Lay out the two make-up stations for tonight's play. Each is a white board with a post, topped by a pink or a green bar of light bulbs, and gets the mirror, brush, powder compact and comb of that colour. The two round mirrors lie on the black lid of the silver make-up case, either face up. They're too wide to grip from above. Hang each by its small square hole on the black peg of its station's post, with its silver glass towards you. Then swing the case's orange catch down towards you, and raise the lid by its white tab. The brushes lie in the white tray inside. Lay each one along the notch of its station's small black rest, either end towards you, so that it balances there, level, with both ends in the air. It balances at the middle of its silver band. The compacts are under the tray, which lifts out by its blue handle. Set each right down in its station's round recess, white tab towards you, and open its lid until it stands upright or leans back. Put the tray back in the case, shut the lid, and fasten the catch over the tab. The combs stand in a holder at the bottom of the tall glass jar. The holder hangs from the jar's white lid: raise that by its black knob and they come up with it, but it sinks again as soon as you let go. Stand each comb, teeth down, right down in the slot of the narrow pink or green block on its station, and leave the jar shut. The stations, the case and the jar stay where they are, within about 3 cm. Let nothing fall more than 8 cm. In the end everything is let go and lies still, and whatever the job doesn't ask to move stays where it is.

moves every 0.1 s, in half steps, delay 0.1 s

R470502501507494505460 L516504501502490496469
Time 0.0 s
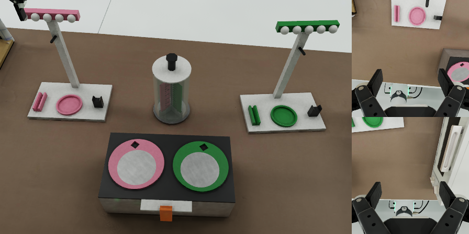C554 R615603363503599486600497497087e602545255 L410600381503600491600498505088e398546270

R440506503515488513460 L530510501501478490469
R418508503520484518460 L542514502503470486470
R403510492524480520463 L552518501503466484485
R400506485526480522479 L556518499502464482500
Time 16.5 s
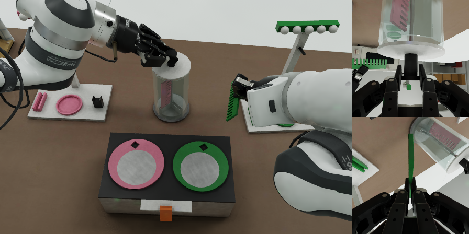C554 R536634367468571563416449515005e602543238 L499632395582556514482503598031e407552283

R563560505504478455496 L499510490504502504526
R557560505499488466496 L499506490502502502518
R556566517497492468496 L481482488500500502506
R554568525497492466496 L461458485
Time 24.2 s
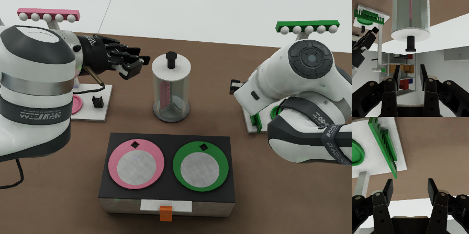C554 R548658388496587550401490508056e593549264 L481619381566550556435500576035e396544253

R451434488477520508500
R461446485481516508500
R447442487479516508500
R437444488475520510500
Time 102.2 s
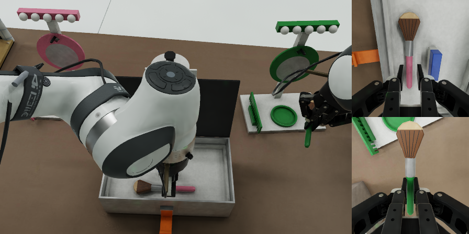C554 R583652356488599505594513468012e603543243 L497663323500600501503499600024e411546257

R564516567499462506490
R566516566499462506490
R566520566499464508490
R564524567499464508490
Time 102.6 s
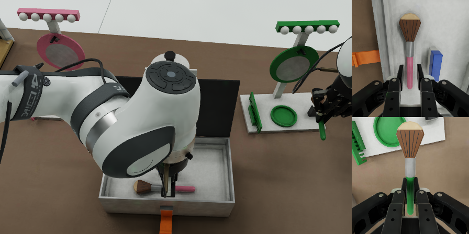C554 R594656364487599503598514486012e601545253 L497663323500600500502500600024e411546257

R560524567499466508490
R541518555499474506490
R520522548499484506490
R504524544499490506490
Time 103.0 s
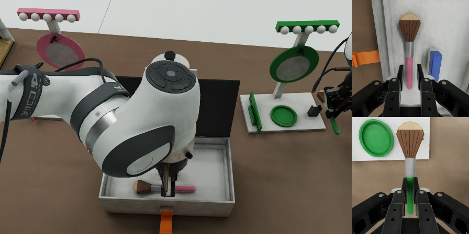C554 R604661372486599501599514500012e600548262 L497663323499600500502500600024e411546257

R496524541499492506490
R495522539499494506490
R497518536501496506490
R497514534501496508490
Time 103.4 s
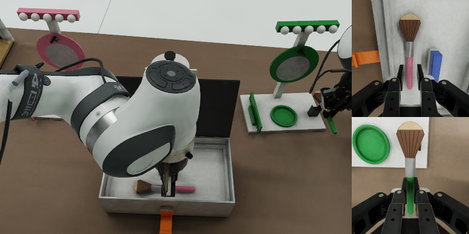C554 R605665375486599499599514503012e599550268 L497663323500600500502500600024e411546257

R497510532503496508490
R497508530503496508490
R495506531503496506490
R495506531503496506490
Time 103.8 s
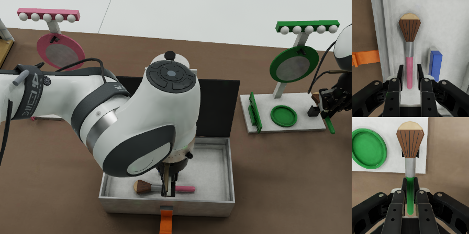C554 R605668377485599498599515504012e598552272 L497663323500600500502500600024e411546257

R492504529505496506490
R492500527505498508490
R492496523505498508490
R492492521503498508490
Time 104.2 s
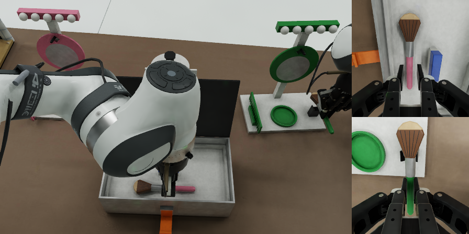C554 R605670378486599498599515504012e597553273 L497663323500600500502500600024e411546257

R492492521505498506490
R492492521503498506490
R493494517503498506490
R497498512
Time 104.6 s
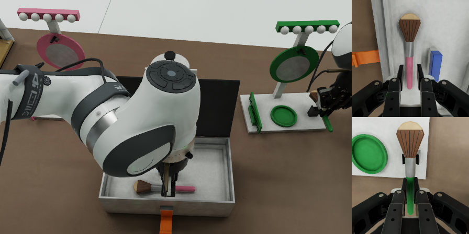C554 R605669379484599499599516505012e598553274 L497663323500600500502500600024e411546257

R498500504
hold
R498500496
R497498494
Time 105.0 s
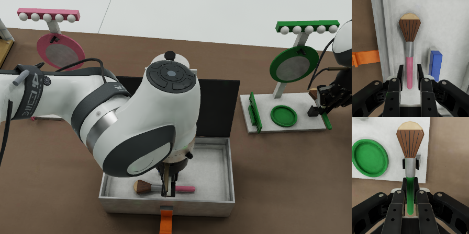C554 R605669381483598500598517505012e598554275 L497663323500600500502500600024e411546257

R498496496
R500496496
R500496498
hold
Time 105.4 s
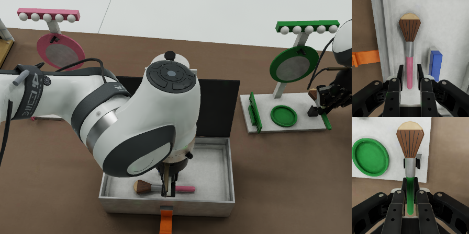C554 R604669381482598499598518505012e598554275 L497663323500600500502500600024e411546257

hold
R500502498 L498508500
R500508498 L498518500
R500508498 L500532500
R500508498 L500546500
R500514498 L502550500
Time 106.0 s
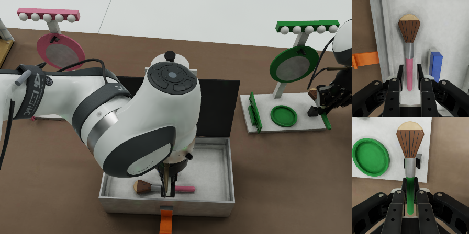C554 R604669381482598499598518505012e598554275 L496664323499600500503500600024e411546258

R500522498 L502552500
R502528498 L502538500
R502532500 L502524500
R502524500 L500512500
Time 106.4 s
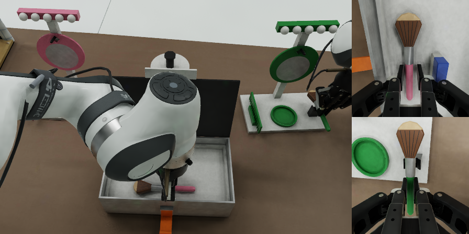C554 R604671380482598498598518505012e598554276 L497670323499600499504501600024e412547262

R502518502 L500508500
R502510504 L498508498
R502506504 L496508498
R502506504 L494508497500500500476
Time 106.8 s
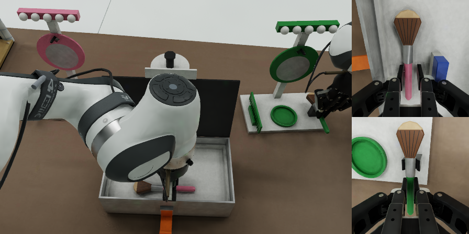C554 R604673380482598497598518505012e597555277 L497670323500600500503500600024e413547263

R502506504 L494508497500500500476
R502506502502500498522 L494508497500500500477
R500506498502500500522 L491508493498500500488
R501480494500500500522 L491470493498500500488
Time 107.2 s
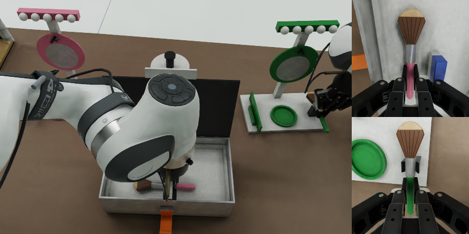C554 R604673381482598499598518505017e597555277 L498670324500600501502499600012e413547263

R501454490500500500513 L491434493498500500488
R501440488 L491408493
R501432486 L493384493
R501442484 L495386492
